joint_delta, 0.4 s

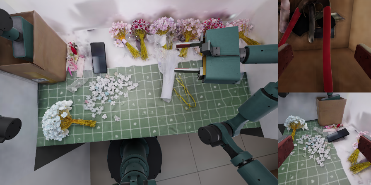R joints 142 -103 98 95 56 -108 142, 453 -171 326, 19 92 -34, 98 -20 1, 73. L joints -140 -92 107 -53 -9 90 -107, 641 397 105, 20 0 -98, 98 3 20, 68. Camera 287 -20 661, 19 -5 -98, -8 -100 4

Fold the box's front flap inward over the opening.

R500500500500500500500501 L486502497394501620487501
